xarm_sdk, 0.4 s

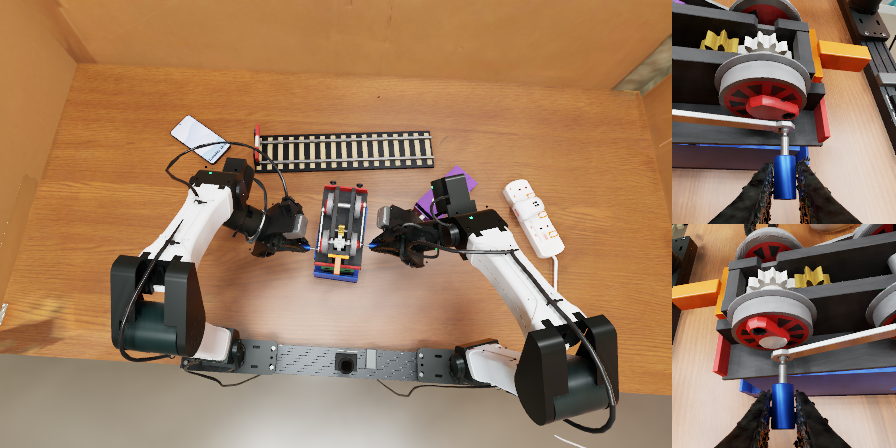R 234 -53 139, -4 79 -61, 98 -9 -17, 11. L 227 107 135, -19 -77 -61, -98 9 18, 11. Camera 28 31 901, 31 1 -95, 5 -100 1
right.set_servo_cartesian([234.5, -53.3, 138.8, -164.3, -50.7, 72.7])
right.set_gripper_position(98)
left.set_servo_cartesian([227.4, 107.1, 134.9, 163.2, -50.8, -82.2])
left.set_gripper_position(99)

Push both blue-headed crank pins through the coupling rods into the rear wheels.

right.set_servo_cartesian([231.9, -53.5, 144.2, -164.1, -50.8, 72.5])
right.set_gripper_position(0)
left.set_servo_cartesian([228.7, 107.2, 136.0, 163.2, -50.8, -82.2])
left.set_gripper_position(0)
